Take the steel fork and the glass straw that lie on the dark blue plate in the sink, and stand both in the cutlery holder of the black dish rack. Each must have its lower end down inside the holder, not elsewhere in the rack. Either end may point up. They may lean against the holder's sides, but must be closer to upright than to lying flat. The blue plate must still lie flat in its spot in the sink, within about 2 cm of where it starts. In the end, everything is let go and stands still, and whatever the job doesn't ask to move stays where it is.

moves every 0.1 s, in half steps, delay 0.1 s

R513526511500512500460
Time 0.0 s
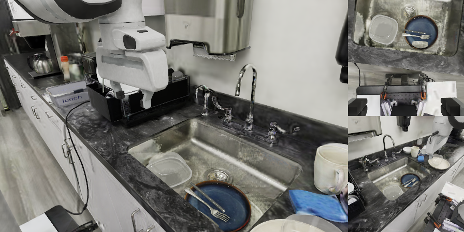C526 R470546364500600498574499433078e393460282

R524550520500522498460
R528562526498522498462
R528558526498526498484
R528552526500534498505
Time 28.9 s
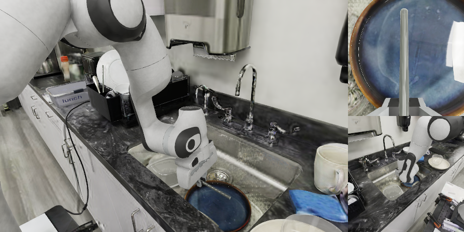C526 R515639401512599490437500422009e456499364

R498442496
R498482494
R498512496
R500506500
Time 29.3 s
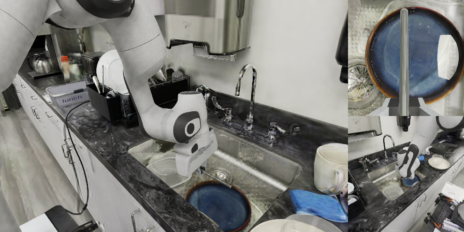C526 R515632401512599490437500422009e453492361

R502496502
R500496500
hold
hold
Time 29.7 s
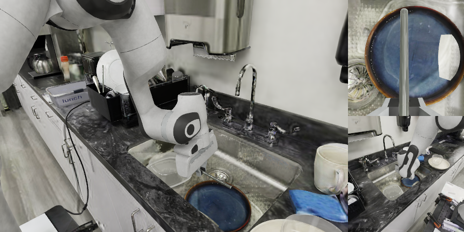C526 R515631401512599490437500422009e453492361

hold
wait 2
R483458511507500508500
R468418523513502513500
R443396537516504519500
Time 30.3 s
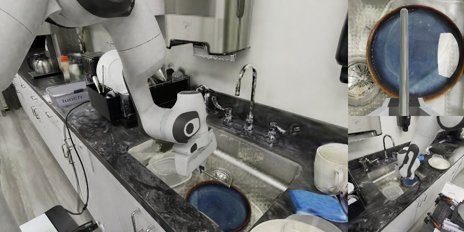C526 R510621404507600496436501423009e451486357

R429414542515504517500
R420438550515502517500
R422436548515502517500
R429424544515504517500
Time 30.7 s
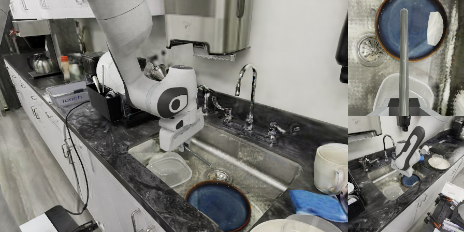C526 R495606414496600506434502425009e446474347

R429422546515504517500
R424428548515502517500
R424428548515502517500
R428426548515504517500
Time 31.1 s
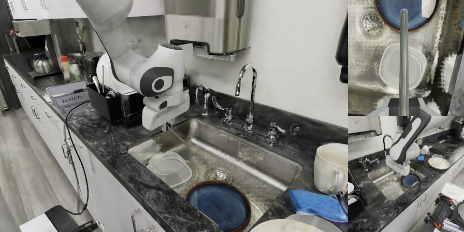C526 R480590425485597517432503427009e439467340

R427426546515504517500
R426428548517502517500
R426426548517502517500
R426426548515504517500
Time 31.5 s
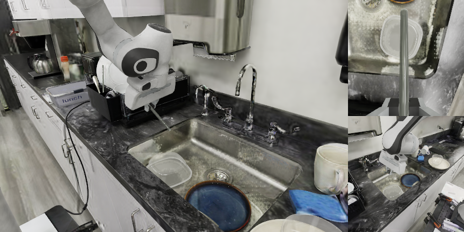C526 R465575435475593529430503429009e432462335

R428426548515504517500
R428426550515502517500
R426426548515502517500
R426426550515504517500
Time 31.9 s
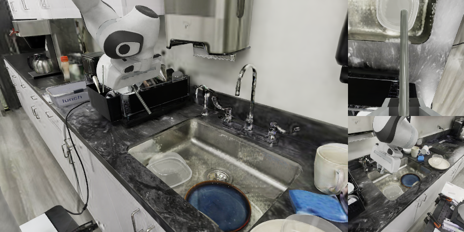C526 R452561444467587538428503431009e427459331

R426426550517504517500
R426428552517502517500
R426428554515502517500
R438446551513502513500
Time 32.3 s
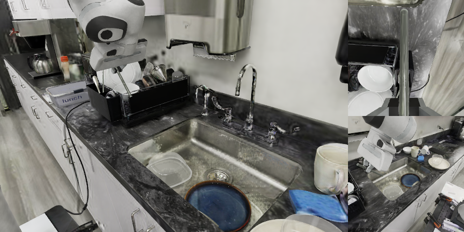C526 R437546454459578548426502433009e423458330

R446462548511502511500
R457476545509504509500
R458480553511502511500
R454484558511502511500
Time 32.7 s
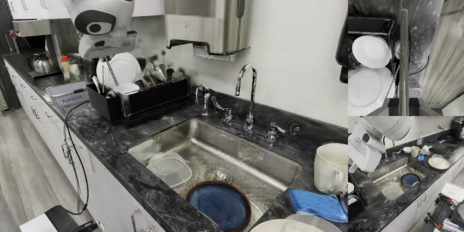C526 R425539465454570555424501435009e422459333

R456490556511502509500
R461496559511502509500
R461498563511502511500
R463502563511502511500
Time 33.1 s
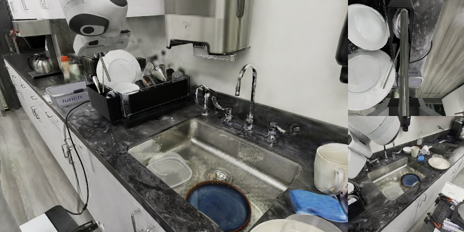C526 R417539477451563560423500436009e425463341

R465506563511502509500
R463506563511502509500
R465508563511502509500
R467516565509502507500
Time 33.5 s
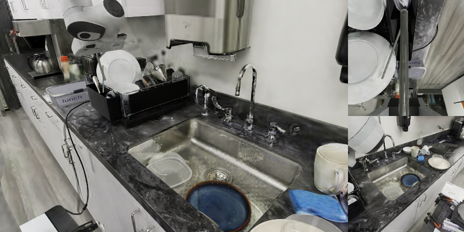C526 R410541489448556564422500437009e427470351

R467520563506502506500
R472516550
R479532538
R486546527
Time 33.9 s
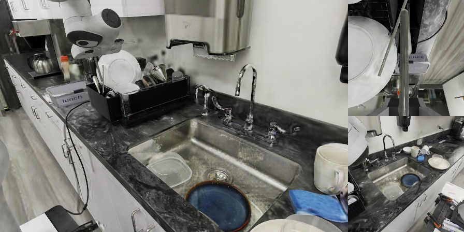C526 R405547498448554566422500438009e428477360

R493566519
R499570510
R508562501
R514560501
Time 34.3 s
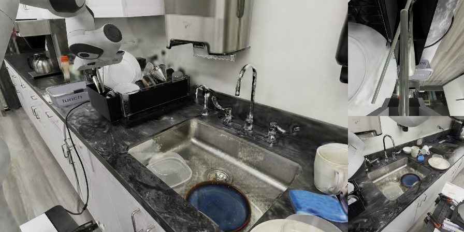C526 R405559499448555566422500438009e430483365

R514558497
R510548495
R506534494
R502516496
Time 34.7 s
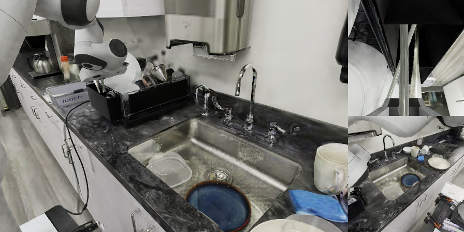C526 R408570498448554566422500438009e433487367

R502516496
R502516496
R502520496
R502518496
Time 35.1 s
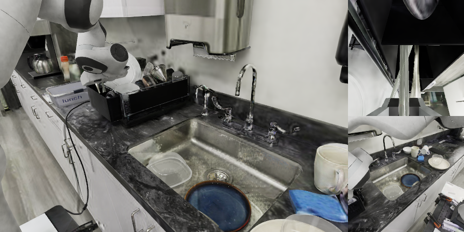C526 R409574497448554566422500438009e435489368

R502512498
R502510498
R502512498
R502512498
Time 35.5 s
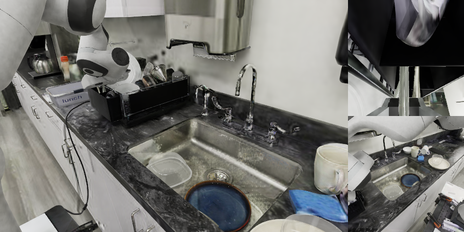C526 R409577496448554566422500438009e436490368

R500506500
hold
hold
hold
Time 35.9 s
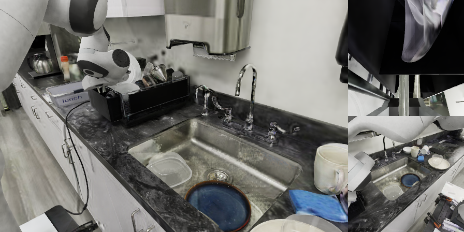C526 R409577496448554566422500438009e436490369

hold
hold
hold
R498502500500500500518
R498502500500500500518
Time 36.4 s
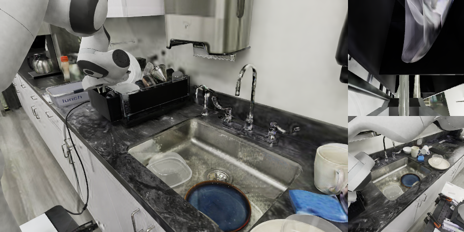C526 R409577496447554566422500438013e436490368

R500502500500500500513
R508502503
R508502503
R508502503
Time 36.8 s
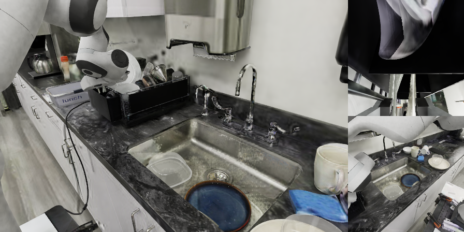C526 R408577495447554566422500437024e436488367

R517486493
R527472482
R545434458
R550408442
R543402432
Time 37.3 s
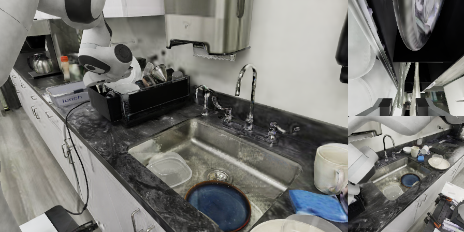C526 R416566489448553566422500438024e437482361

R541410435
R523450462
R507484485
R492510503
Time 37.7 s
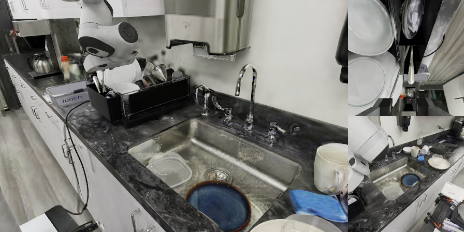C526 R421555481447553566422500438024e435471350

R498504502
R502492500
R502492498
hold
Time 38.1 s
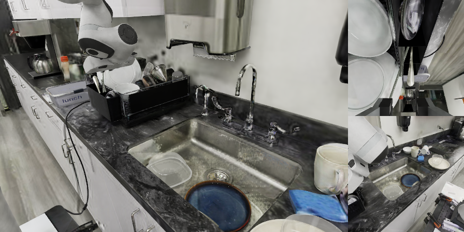C526 R421555481447553566422500438024e435471350

hold
hold
hold
hold
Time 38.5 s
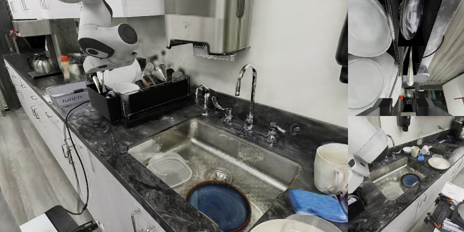C526 R421555481447554566422500438024e435471350

hold
hold
hold
hold
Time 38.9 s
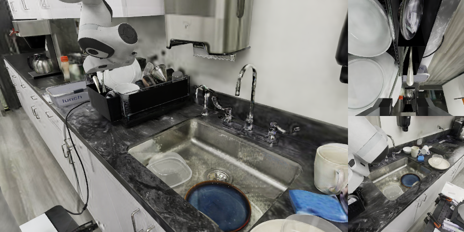C526 R421555481447554566422500438024e435471350

hold
hold
hold
hold
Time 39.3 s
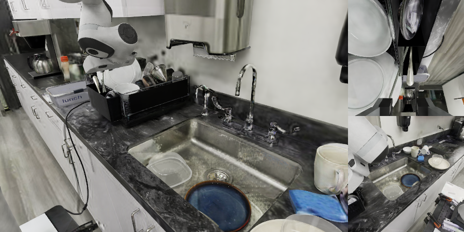C526 R421555481447554566422500438024e435471350

done
